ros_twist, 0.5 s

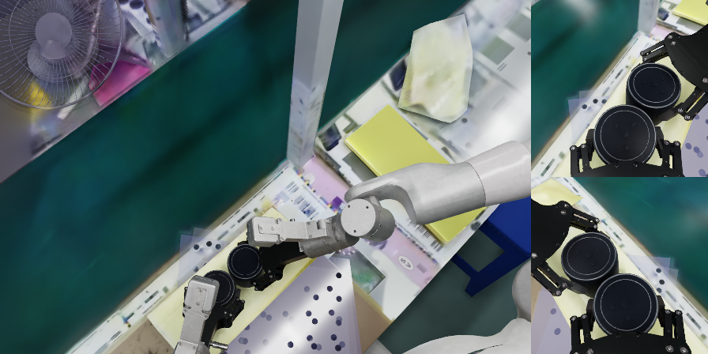R 369 -31 154, 45 65 -62, 82 -57 0, 69. L 371 50 154, 43 -66 -62, -84 -55 0, 70. Camera 208 80 1021, 28 -27 -92, -69 -72 0

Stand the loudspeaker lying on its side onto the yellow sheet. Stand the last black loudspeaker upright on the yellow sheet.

right_twist: {linear: {x: -0.002, y: 0.000, z: 0.002}, angular: {x: 0.01, y: -0.01, z: 0.00}}
right_gripper: {position: 0.071}
left_twist: {linear: {x: -0.001, y: 0.000, z: 0.002}, angular: {x: 0.00, y: 0.00, z: -0.01}}
left_gripper: {position: 0.071}
